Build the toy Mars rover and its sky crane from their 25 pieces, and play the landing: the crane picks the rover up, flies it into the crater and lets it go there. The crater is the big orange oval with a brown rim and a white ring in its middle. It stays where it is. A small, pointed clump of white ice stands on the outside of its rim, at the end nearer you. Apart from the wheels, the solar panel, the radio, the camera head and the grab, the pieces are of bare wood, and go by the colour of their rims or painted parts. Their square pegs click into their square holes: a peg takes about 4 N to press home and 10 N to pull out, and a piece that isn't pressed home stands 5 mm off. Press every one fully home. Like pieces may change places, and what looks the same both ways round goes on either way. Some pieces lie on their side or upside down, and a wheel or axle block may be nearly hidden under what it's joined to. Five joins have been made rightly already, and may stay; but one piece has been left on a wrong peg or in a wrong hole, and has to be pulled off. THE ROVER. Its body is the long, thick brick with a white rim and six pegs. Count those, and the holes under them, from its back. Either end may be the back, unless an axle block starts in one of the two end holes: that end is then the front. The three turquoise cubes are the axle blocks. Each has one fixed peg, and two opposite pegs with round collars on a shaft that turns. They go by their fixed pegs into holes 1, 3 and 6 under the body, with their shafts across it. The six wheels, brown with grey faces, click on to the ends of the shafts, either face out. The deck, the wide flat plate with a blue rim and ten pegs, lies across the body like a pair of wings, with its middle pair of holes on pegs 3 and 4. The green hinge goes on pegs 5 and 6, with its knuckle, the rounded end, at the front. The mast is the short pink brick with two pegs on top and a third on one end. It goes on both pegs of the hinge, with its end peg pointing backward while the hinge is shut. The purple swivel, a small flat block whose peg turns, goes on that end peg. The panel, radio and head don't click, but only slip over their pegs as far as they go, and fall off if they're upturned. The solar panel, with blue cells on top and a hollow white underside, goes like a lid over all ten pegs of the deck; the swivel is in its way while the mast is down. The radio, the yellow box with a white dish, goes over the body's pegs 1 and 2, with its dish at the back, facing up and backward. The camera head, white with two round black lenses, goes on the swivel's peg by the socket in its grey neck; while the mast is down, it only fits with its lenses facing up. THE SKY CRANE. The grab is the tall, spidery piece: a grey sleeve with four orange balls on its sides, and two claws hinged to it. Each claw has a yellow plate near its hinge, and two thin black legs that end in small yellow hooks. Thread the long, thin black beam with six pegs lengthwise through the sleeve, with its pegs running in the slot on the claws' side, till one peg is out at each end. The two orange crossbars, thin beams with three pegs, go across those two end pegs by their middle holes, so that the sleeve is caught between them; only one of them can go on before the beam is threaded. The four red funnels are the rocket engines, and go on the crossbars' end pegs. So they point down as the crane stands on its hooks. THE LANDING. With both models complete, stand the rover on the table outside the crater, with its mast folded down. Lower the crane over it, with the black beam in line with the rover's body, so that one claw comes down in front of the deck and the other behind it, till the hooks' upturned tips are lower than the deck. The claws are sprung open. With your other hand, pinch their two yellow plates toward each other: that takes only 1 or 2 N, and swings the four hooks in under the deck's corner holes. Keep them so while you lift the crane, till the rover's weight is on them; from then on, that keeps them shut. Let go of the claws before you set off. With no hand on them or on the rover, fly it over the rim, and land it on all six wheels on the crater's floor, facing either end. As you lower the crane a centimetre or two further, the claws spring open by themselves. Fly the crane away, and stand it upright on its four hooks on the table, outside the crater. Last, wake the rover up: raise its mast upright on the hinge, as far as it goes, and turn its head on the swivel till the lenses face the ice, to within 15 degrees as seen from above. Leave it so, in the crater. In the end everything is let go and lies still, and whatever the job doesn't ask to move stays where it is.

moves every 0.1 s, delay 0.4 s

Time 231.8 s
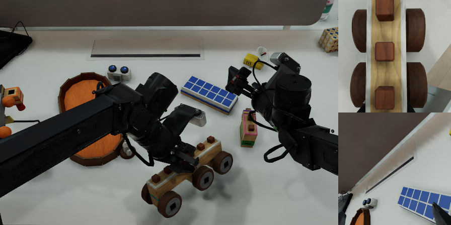C553 R540638382476528593578563501087 L504655327550586500562465430031

R522549541491514477500 L502518512511503502490
R521545536491513479500 L502514512508500501490
R518535529492511482500 L502506511506499500490
R516530524493510485500 L501502510505498501490
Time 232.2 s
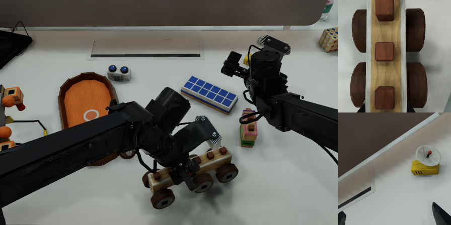C553 R550652406512537592592531475087 L506663329546588512538493408031

R512522516494507489500 L499502509505498502490
R509517510495505492500 L498502508505498502490
R506509504496503495500 L498502508504498502518
R504505501497502497500 L498501509504498502518
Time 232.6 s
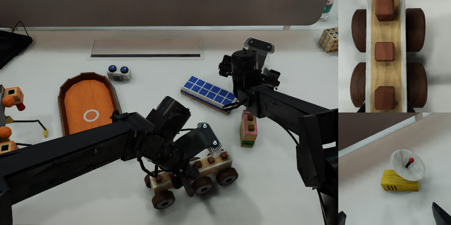C553 R555665418531539587592510463087 L507666330547587514536496407031

R502503499 L497501508504498502513
R502503498 L498502504
R502503498 L499502502
R501503498 L498501502
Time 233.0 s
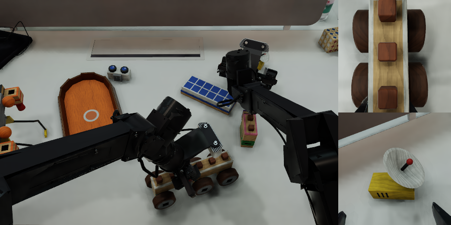C553 R557670422539539584591500458087 L507666330547587516536498407040

R501503498 L498501501
L499501501
hold
hold
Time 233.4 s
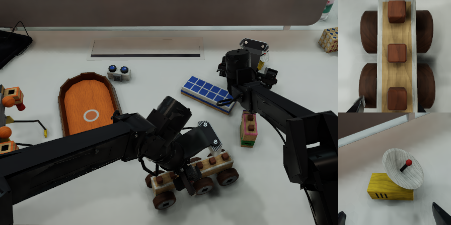C553 R557670422540540583590499457087 L507666332546587518537500407048

hold
hold
R504504509
R508508517500499501500
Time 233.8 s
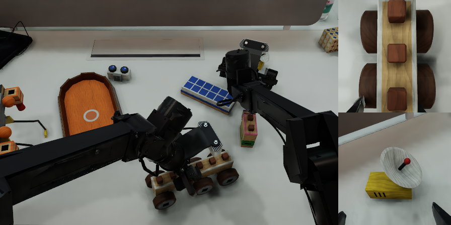C553 R558671422540540583590499457087 L507666332545587518537500407048

R511511521
R511510521
R507507517
R503505512
R500503506
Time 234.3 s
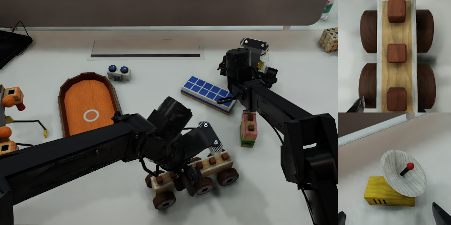C553 R559673426540539583590499457087 L507667332545587518537501407048

R499501503
R498498502501499500460
R498498502501499500460
R498498501501499501473
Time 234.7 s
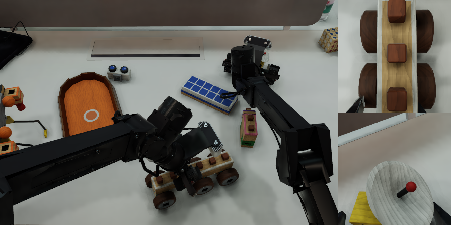C553 R562676432540540582590499457087 L507667332545587518537501407048

R498498501501499501486
R498498501501499501486
R499498501501499501486
R499499501
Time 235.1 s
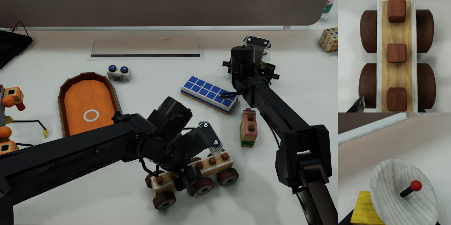C553 R563676432540540582590498457062 L507667332545587518537501407048

hold
hold
hold
hold
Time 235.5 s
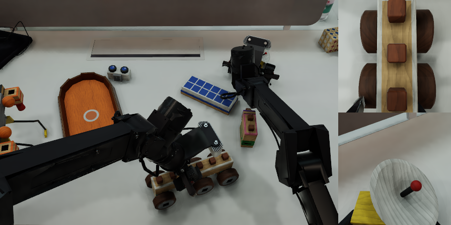C553 R562676432540539583590499457062 L507667332545587518537501407048

R499487500 L495491498
R499474500 L490482497499500499500
R496464494500499500490 L481470493499499499500
R493457488502498500490 L476462491500499498500
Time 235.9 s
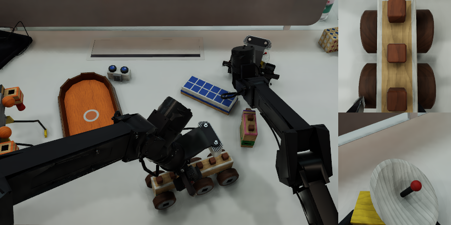C553 R562676432539540583591499458062 L507667332545587518537501407048

R488457474502495500490 L466463491501496496500
R482460464502492500490 L458471489501493495500
R477457455503490499490 L452474487501491494500
R476453451504489500490 L451472487502490493500
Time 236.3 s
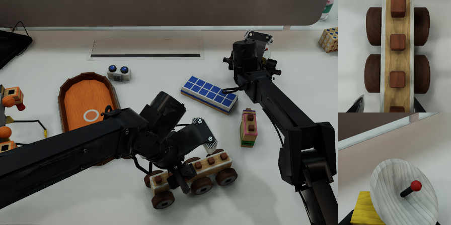C553 R562667430537542583591499460062 L501658330545587520539501408048

R474460446503487500490 L455474489502490494500
R474469443503486500490 L461478489501491494500
R472483441502485499490 L469483490500492495500
R471491440502484499490 L475485490500494495500
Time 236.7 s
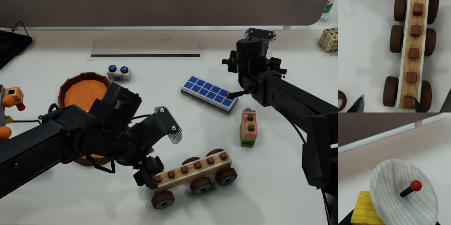C553 R555656415528544586595499470062 L485648328545585528549503413048

R470495439502483499490 L483490492500496496500
R471495439503483500490 L490493492499498497500
R471495439503482500490 L497497494
R471496439503481500490 L501499495
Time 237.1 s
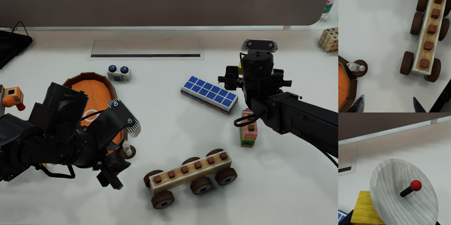C553 R546647391511544589599499488062 L469640326545581538561504421048

R471498440503481499490 L503500496
R471501440502481499490 L504500496499501497500
R474502447502482500490 L504500496499501497500
R477502453502483500490 L503499498
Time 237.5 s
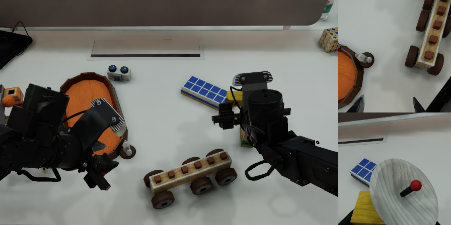C553 R534647362486543589599500515062 L465638325544580540564504423048

R484504467503488500490 L502498500
R488507478502491500490
R494511491502496499490
R497513499
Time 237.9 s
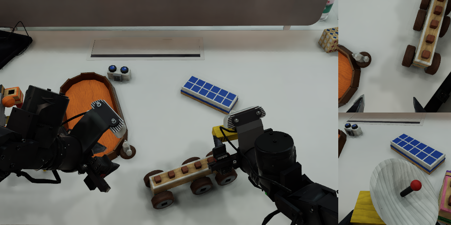C553 R525648342467543584593500536062 L465638324545580539563502423048

R499508503
R500502503
R500497503
R500498503
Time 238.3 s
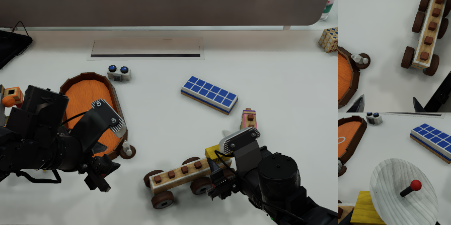C553 R522653333458542580589500547062 L466637324546579539563502423048

R500499503
R500499503
R500499502
R500499502
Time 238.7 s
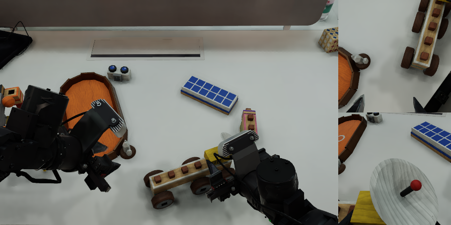C553 R522653334458542581588499547062 L466637324546579539563502423048

hold
hold
hold
hold
hold
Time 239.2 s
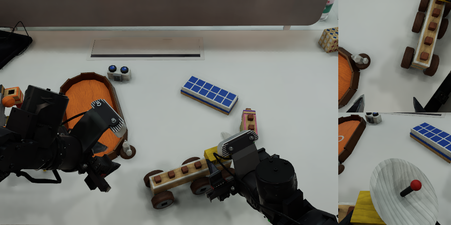C553 R522653334459541581589499546062 L466637324546579539563502423048

hold
R500501500499502500490
R500502500497503500490
R500504499497502500490
R500506498
R500506498
R501505498
R501505499
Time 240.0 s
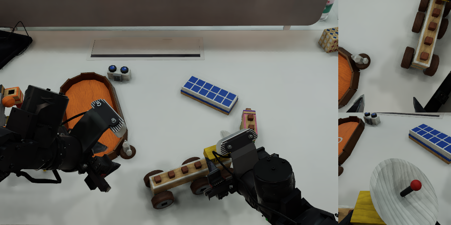C553 R521653334460542582590499544062 L466637324546579539563502423048

R501505499
R501506499
R501507499
R501508499
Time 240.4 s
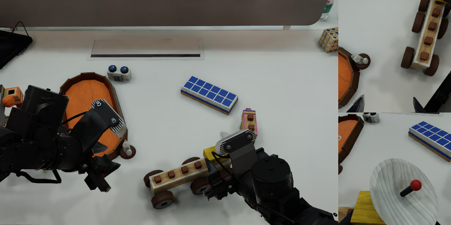C553 R521654334460542581590499544062 L466637324546579539563502423048

R500509500
R500508499
R501508498
R502509497
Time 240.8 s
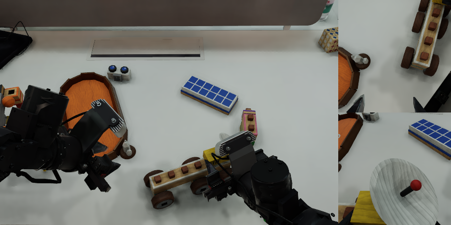C553 R521655334460542582590499544062 L466637324546579539563502423048

R502509497
R502509496
R502509496
R502508497
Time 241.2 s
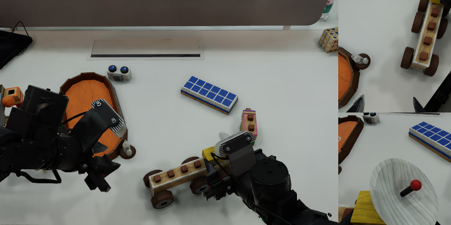C553 R521655335460540582590499544062 L466637324546579539563502423048

R501508497
R501508497
R502507497
R502507498
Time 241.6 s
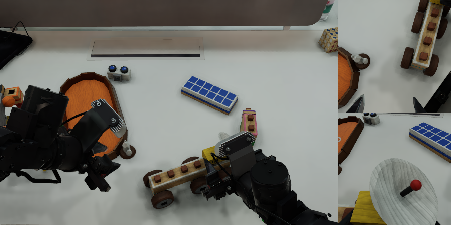C553 R521655335460540582590499544062 L466637324546579539563502423048

R503507498
R502506498
R502506498
R502506498
R502506498
